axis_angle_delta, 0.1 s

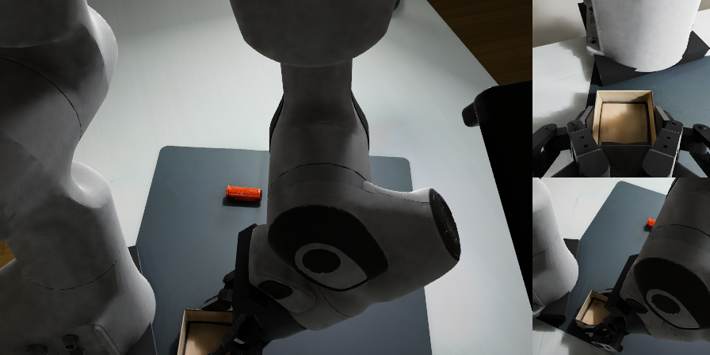R 123 -76 30, -67 23 -70, 33 95 0, 64. Camera 91 -432 700, 19 64 -74, 96 -28 0

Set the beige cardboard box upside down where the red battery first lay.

position: 0.1 0.0 0.7; rotation: 0.39 -0.64 0.66 1.3; gripper: 6.4
